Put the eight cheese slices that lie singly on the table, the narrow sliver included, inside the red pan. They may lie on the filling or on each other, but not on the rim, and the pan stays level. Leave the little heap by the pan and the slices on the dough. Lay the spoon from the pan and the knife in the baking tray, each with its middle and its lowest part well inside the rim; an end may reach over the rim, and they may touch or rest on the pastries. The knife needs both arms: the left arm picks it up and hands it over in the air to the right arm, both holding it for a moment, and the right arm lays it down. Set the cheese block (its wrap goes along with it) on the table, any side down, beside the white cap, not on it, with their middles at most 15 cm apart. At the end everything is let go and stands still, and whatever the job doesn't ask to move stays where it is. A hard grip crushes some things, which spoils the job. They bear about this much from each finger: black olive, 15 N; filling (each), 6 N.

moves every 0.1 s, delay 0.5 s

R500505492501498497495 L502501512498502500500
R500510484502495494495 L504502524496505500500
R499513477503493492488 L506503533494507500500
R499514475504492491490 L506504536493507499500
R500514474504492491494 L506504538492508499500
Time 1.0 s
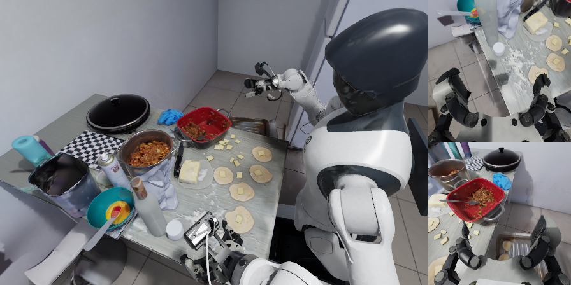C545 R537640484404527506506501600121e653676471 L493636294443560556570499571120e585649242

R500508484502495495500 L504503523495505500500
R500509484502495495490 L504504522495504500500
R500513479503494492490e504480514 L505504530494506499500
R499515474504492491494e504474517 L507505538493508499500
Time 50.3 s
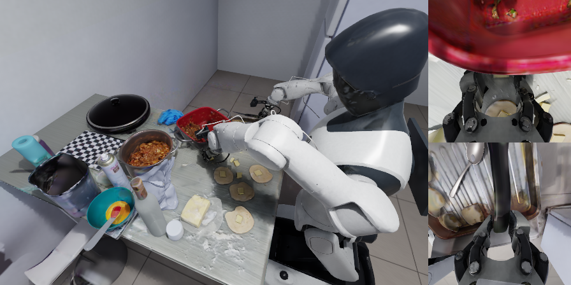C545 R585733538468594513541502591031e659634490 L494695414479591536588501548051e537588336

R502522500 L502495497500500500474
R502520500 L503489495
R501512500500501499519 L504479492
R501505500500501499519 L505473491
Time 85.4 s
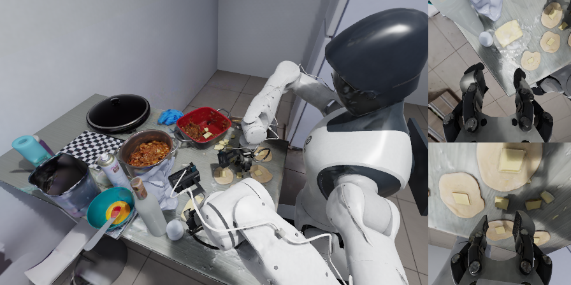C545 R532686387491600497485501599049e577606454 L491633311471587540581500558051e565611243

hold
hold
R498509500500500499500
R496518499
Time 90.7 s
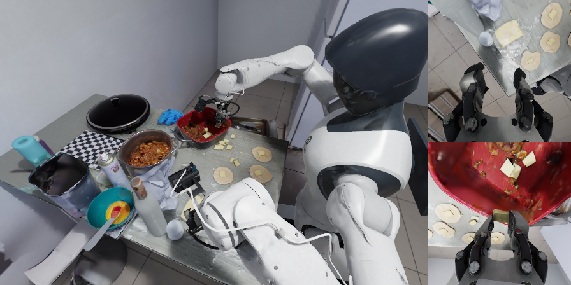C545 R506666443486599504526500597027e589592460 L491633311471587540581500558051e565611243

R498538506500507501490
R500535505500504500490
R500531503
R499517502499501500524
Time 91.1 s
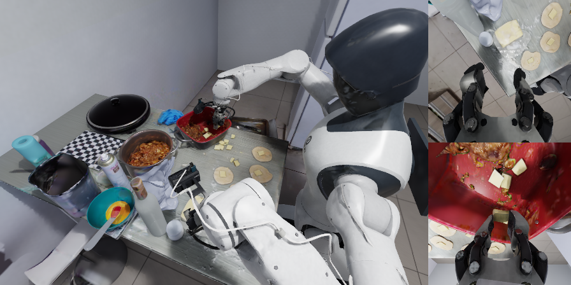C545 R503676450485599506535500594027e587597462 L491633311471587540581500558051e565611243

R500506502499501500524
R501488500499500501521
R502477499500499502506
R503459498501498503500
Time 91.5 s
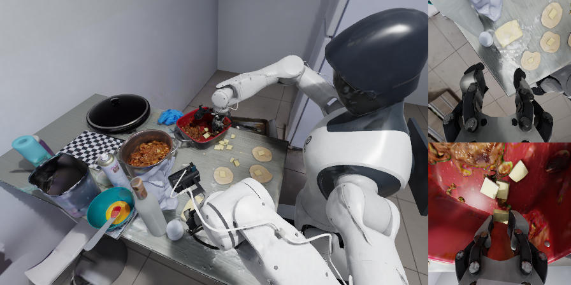C545 R502689452484598507541500591027e585603463 L491633311471587540581500558051e565611243

R506448497501497503500
R515446498501497505500
R526450499501496506500e538475519
R533469500501496504500e540485523
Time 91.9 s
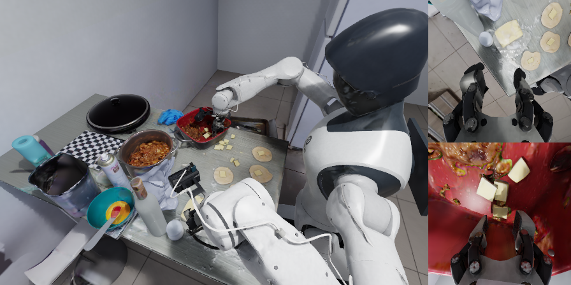C545 R502689452484598507541500591049e585603464 L491633311471587540581500558051e565611243

R534485500500497504500
R536494501500497503500
R522495501
R520506501500498503500
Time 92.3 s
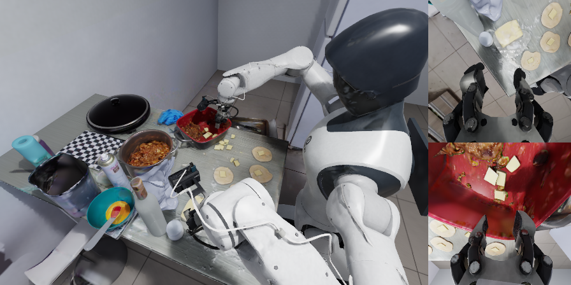C545 R508671451480598508537500593050e594594467 L491633311471587540581500558051e565611243

R525516502501496505500
R531522501501495504500
R519525500501494504500e520510512
R509527499501495505500e511510508
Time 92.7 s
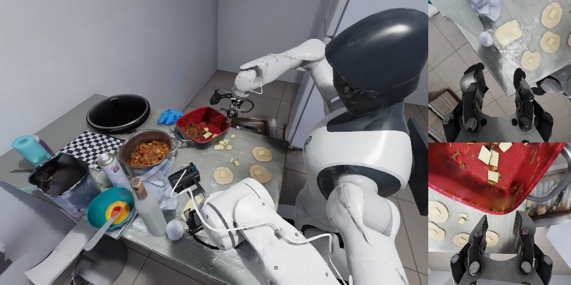C545 R521665452475597507533501594050e608591476 L491633311471587540581500558051e565611243

R505526500501496504500
R505522499500496502500
R504517499500497502500
R502513500
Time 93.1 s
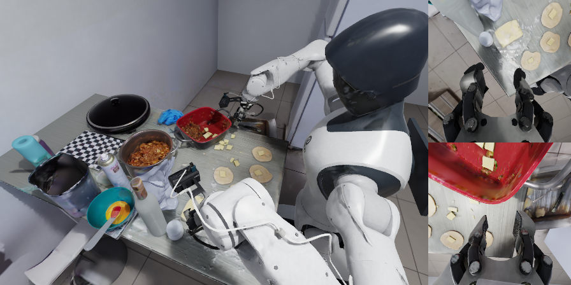C545 R530671453468595508527501596050e617594482 L491633311471587540581500558051e565611243

R502512500500499501500
R501510500500498502500
R501509499
R501508499
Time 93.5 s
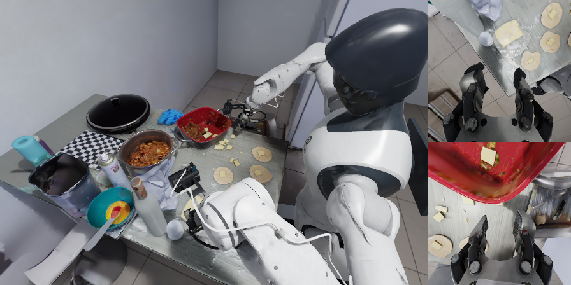C545 R531680453462592507521501598050e620598484 L491633311471587540581500558051e565611243

R501507500500499501500
R501508500e500497499
R501507499e499496498
R500502500
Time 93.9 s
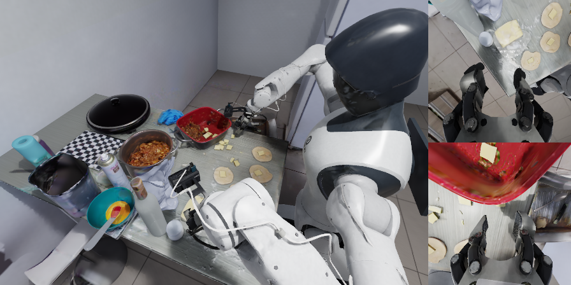C545 R532684453460591507518501598050e621600485 L491633311471587540581500558051e565611243

hold
hold
hold
R496507500500502501500
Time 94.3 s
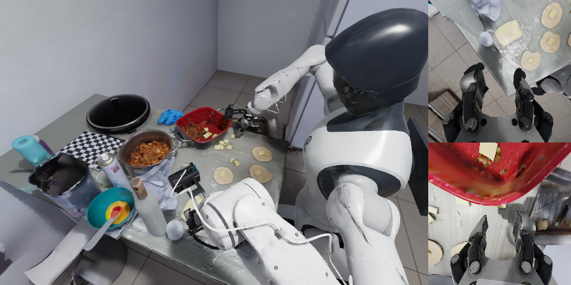C545 R532687453459591506517501599050e620601486 L491633311471587540581500558051e565611243

R492514501500504501500
R492519501499503500495
R491519501499501500495
R494514501
R497509500
R498504500
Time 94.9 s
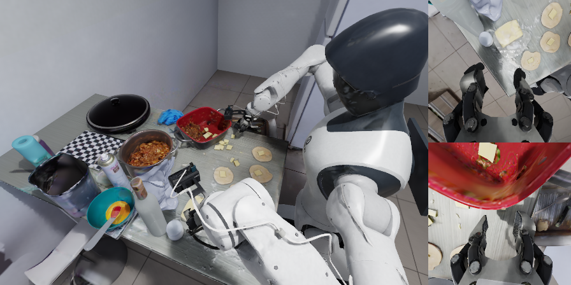C545 R530689453458590507519501598050e619601485 L491633311471587540581500558051e565611243

R499503500
R499502500500500500460e496495497
R499501499500500500460e496494496
R500501500501500500467
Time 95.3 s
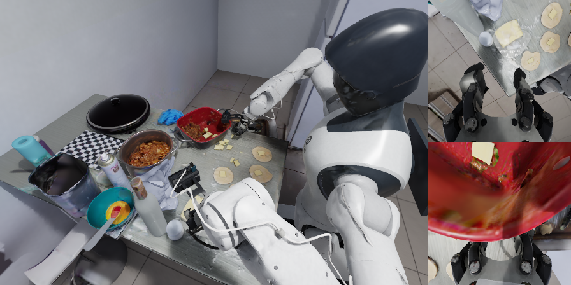C545 R528695453458590508521501598046e615604485 L491633311471587540581500558051e565611243

R500500500500500500476
R503494500500500500476
R506488499500501500476
R509480498
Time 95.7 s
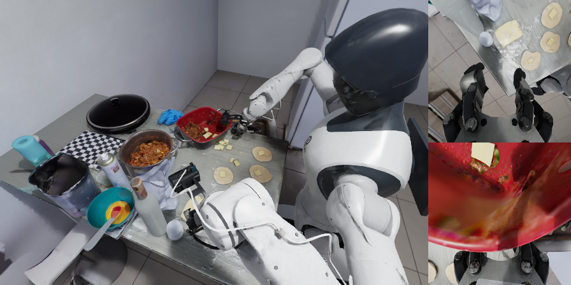C545 R527696453458590507520502598029e614603485 L491633311471587540581500558051e565611243

R510475497
R508477498
R507482499
R504490499e507491498
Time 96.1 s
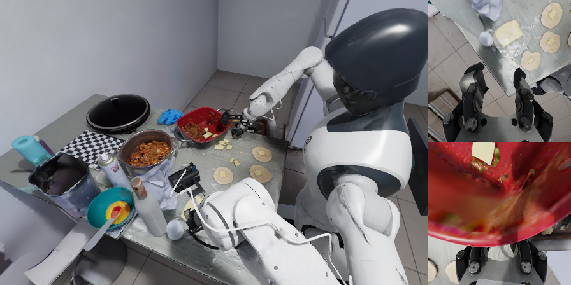C545 R528695453458590508521501598025e614602484 L491633311471587540581500558051e565611243

R501496500e502493497
hold
hold
hold
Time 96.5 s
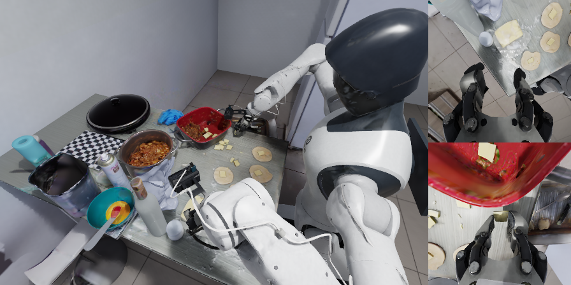C545 R532687452458590508521501598025e619598484 L491633311471587540581500558051e565611243

hold
R504489498501498500490
R508479498503497501490
R507462499506495503490
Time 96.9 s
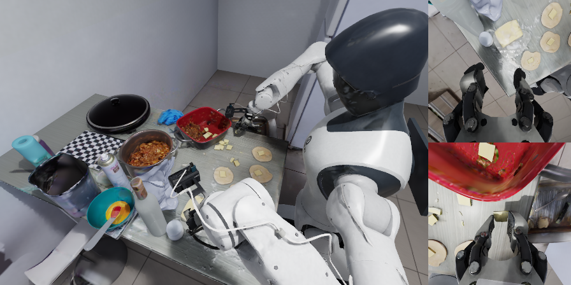C545 R532685452458590508521501598025e621596484 L491633311471587540581500558051e565611243

R506453500507493503490
R488460504508493504490
R474473509508494504490
R470480510507494503490
R468489510506495502490
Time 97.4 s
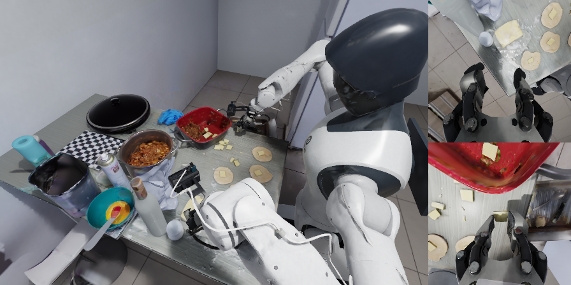C545 R535679451457590509518498598025e623594483 L491633311471587540581500558051e565611243

R465496510505496501490
R464500510504497501490e473506495
R478500507502499501490e484507500
R479506506502498501490
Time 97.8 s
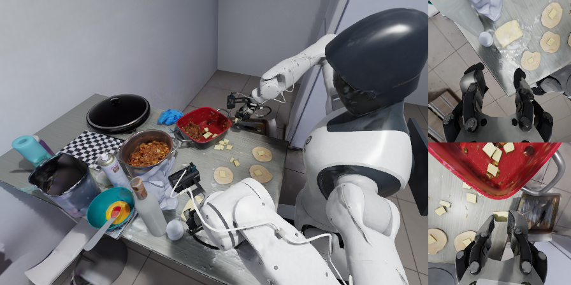C545 R529666453452587514508489599025e625587479 L491633311471587540581500558051e565611243

R471508508504496501490
R465509511505496501490
R469516510505496501490
R473524510505496502490
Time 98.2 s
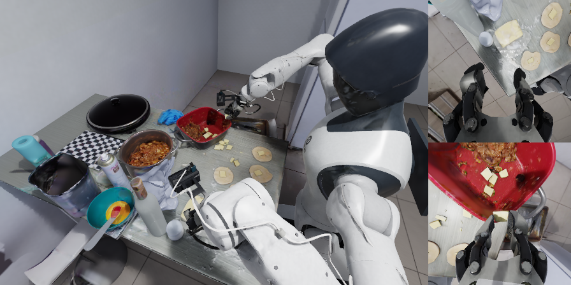C545 R516663457449585517503482598025e616586476 L491633311471587540581500558051e565611243

R477529510505496501490e478521500
R479531510504497500490e479523501
R481533507503497501490
R484530506504497501490
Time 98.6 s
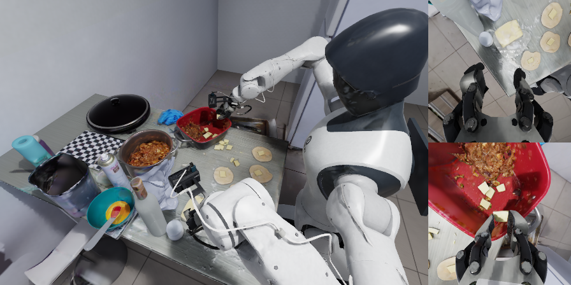C545 R505666460447582519498476597025e608588473 L491633311471587540581500558051e565611243

R487527506502498500490
R487524506
R492515505501500500523
R498507502501500499523
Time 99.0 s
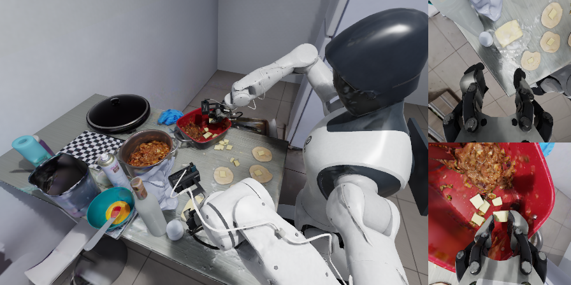C545 R495677464443580521493470595025e599595472 L491633311471587540581500558051e565611243

R506491499499501499519
R513480496497503499500
R520464492495504500500
R526454488494505499500e529484512
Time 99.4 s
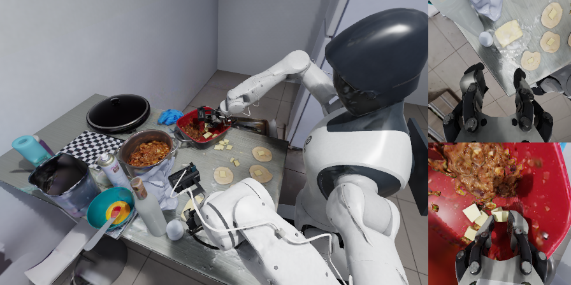C545 R489686466442579521490467594026e594600471 L491633311471587540581500558051e565611243

R532454482494506499500e531486513
R535460474493506499500
R532476471494504499500
R527486474496503500500
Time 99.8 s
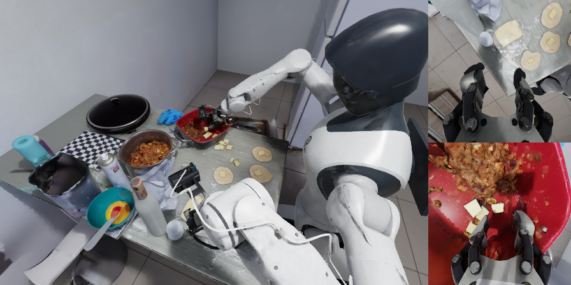C545 R493682464444580521492470595046e596598472 L491633311471587540581500558051e565611243

R527494475496503499500
R518495483497502499500
R517497482497502499500e505503505
R522499478496504499500e505504505
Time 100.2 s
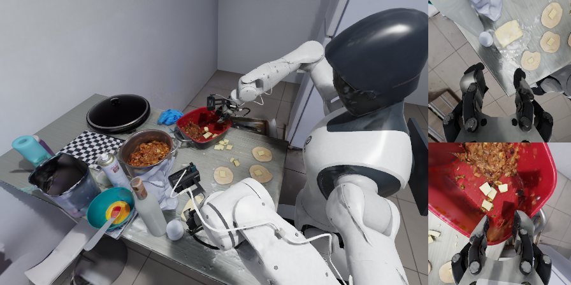C545 R506667457448584518500478598046e607592476 L491633311471587540581500558051e565611243

R525501471495503499500
R517501481497502499500
R514507482497502499500
R516515479495505499500
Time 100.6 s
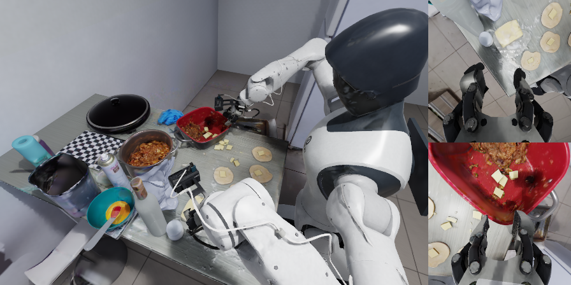C545 R516664448450585517504483598046e611591477 L491633311471587540581500558051e565611243

R520522473493505498500
R512514483496502498500
R502519493497502498500e493502498
R495525497496503499500e490504497
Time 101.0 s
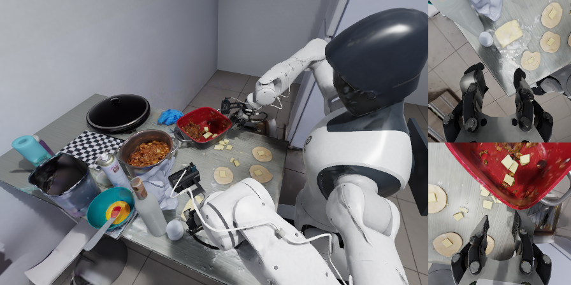C545 R524665439452587515509488599046e612592478 L491633311471587540581500558051e565611243

R496528500497504498500
R497523500497503498500
R498517499498502499500
R497513499498502499500e495497495
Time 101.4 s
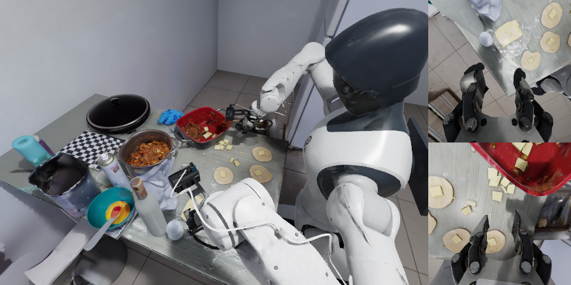C545 R529671432455588511514495599046e610596480 L491633311471587540581500558051e565611243

R497511500e495492493
R496508504
R497506503500501500500
R497507501
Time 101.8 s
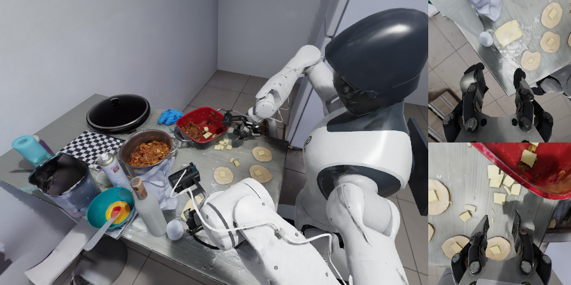C545 R528680431457590509518498598046e606598479 L491633311471587540581500558051e565611243

R498507501499501500500e497490492
R498507501e497486490
R497504504500501500500
R498502502
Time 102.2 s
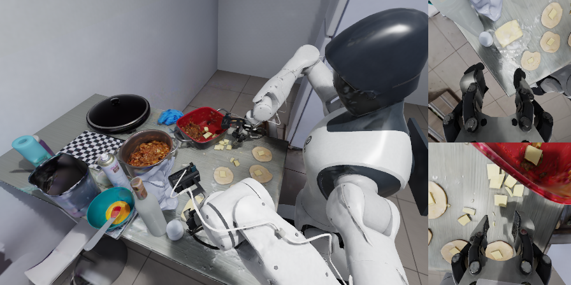C545 R526684431457590509519500598046e604597477 L491633311471587540581500558051e565611243

R499501501e499496497
Re499496497
R499500502
hold
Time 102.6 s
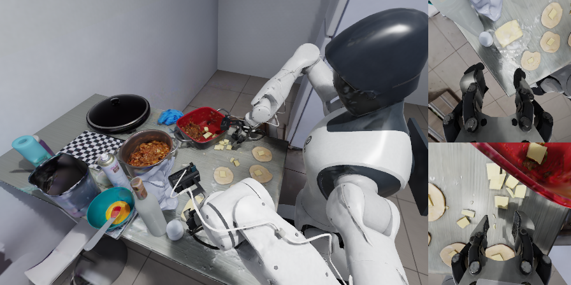C545 R526687431457590508520501598046e603595475 L491633311471587540581500558051e565611243

hold
hold
hold
hold
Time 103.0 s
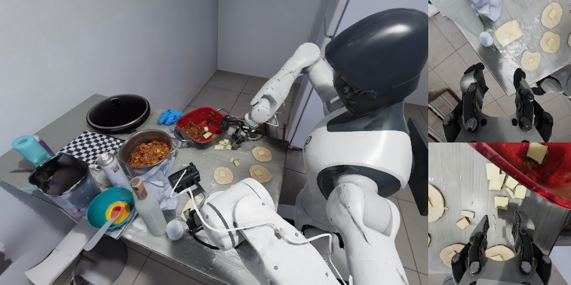C545 R526687431458590507520502598046e602594475 L491633311471587540581500558051e565611243

R496507502501501499500
R493514503
R492520502
R492521502e486500490
R495515501e490494488
R498508503
R498503502
R499502500
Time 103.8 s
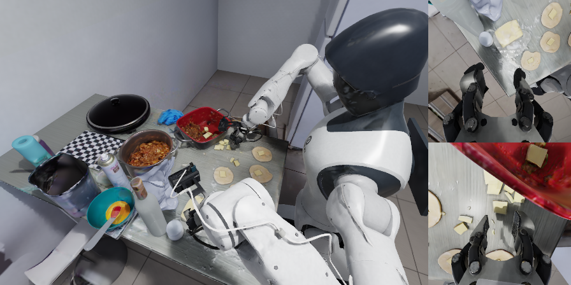C545 R523690432458590509521501598046e600595473 L491633311471587540581500558051e565611243

R500502500500500500460e497490491
R500502500500500500460e497488489
R500500502501500500467
R501500501501500500473
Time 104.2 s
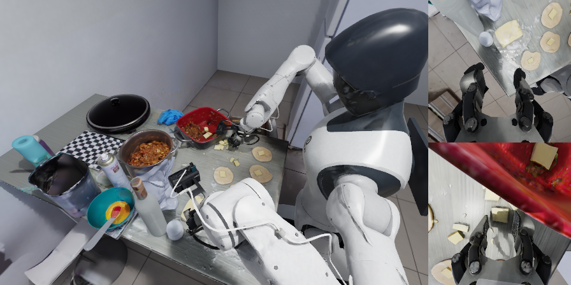C545 R521695432458591509521501598046e597595470 L491633311471587540581500558051e565611243

R503494500500500500473
R506488497499500500473e507484493
R508479497e512478492
R510474499
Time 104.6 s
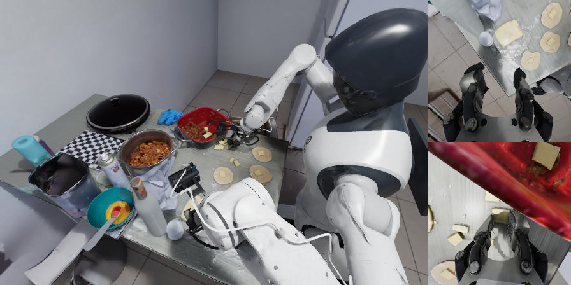C545 R521696432458590508521501598028e596592468 L491633311471587540581500558051e566611243

R509477499
R507482498
R504490498
R502496499e502493494
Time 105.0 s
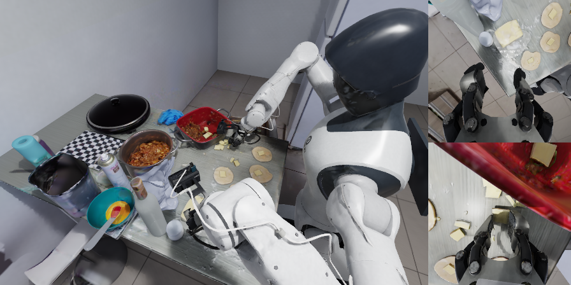C545 R523693432459591508522502598028e598589467 L491633311471587540581500558051e566611243

Re500494494
hold
hold
hold
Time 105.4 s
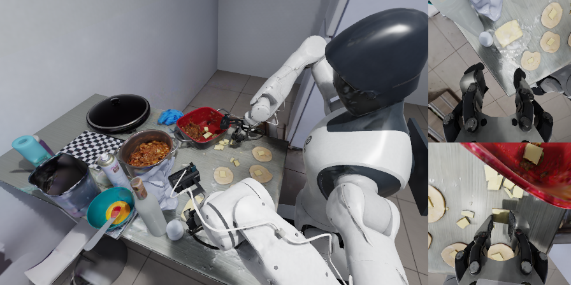C545 R526685431458590508522501598028e603584467 L491633311471587540581500558051e566611243

hold
hold
hold
hold
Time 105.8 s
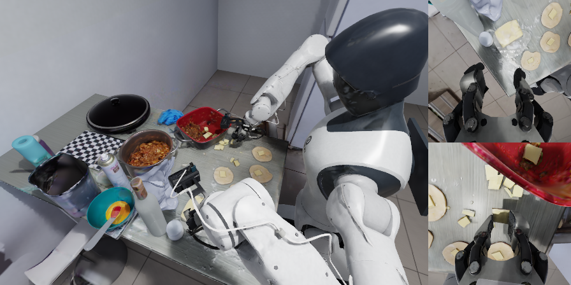C545 R526685431458590508522501598028e603582466 L491633311471587540581500558051e566611243

R500488500501498500490
R500475500502497500490
R493459507504495501490
R487449512505492501490
R480460522504494502490
R477475528504495502490
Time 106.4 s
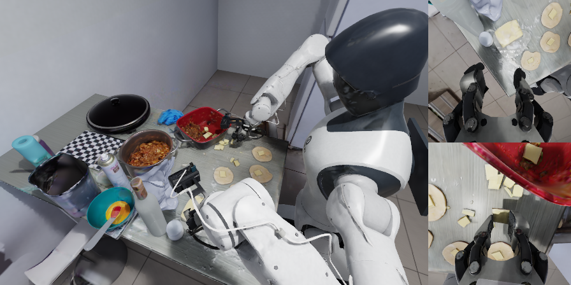C545 R526684431459591508521501598028e604581465 L491633311471587540581500558051e566611243

R479486531504496500490
R485490520502498500490e498504504
R484497521502498501490e495509508
R480503524501496500490
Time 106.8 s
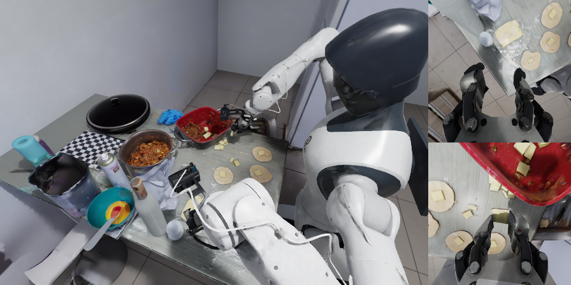C545 R524669434458590508512496599028e610575462 L491633311471587540581500558051e566611243

R477504530502497500490
R484503522
R485512516502498500490
R481521515503495500490
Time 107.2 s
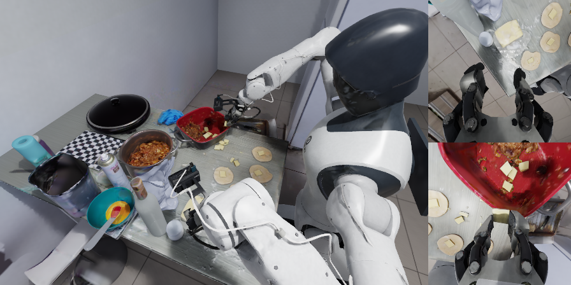C545 R516664444457590510506492599028e610575461 L491633311471587540581500558051e566611243

R479527518503495499490
R487519512e486516505
R489522508501498500490e487518506
R486529504501497500490
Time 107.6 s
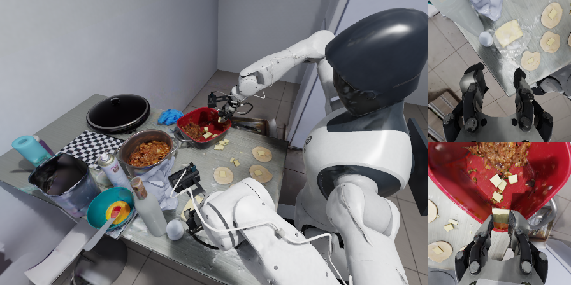C545 R509665452456589510501489599028e606578463 L491633311471587540581500558051e566611243

R486536504502496499490
R492522502
R493520503
R489522504
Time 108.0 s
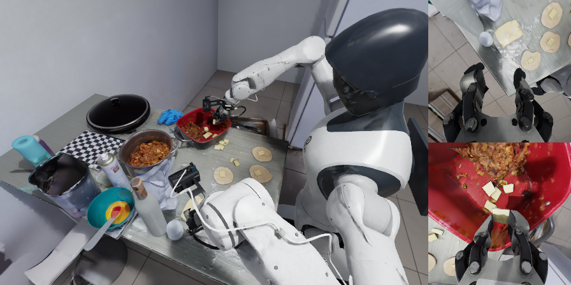C545 R502673458455589511495486599028e600584464 L491633311471587540581500558051e566611243

R494518502501500500516
R499507501501500500516e498508504
R504491499500499500514e507499507
R509481497498500499500
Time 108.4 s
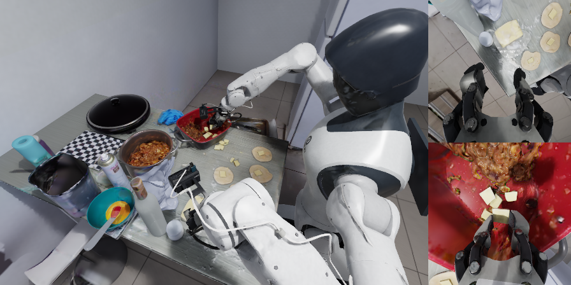C545 R497683459455589510491484598028e594590464 L491633311471587540581500558051e566611243

R514465496498500500500
R518455495497499500500
R521452487497499500500
R521454480497499501500e530485509
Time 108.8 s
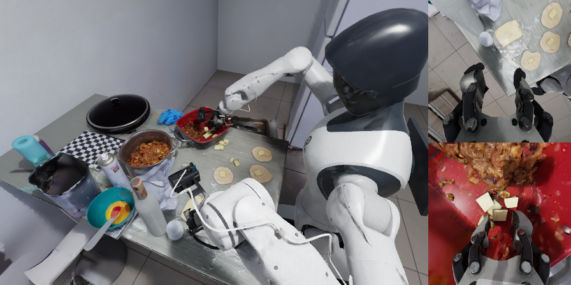C545 R496687460455589511490483598041e592592464 L491633311471587540581500558051e566611243

R517471471497499501500e520492507
R513486467497499501500
R513495464497498499500
R512500466
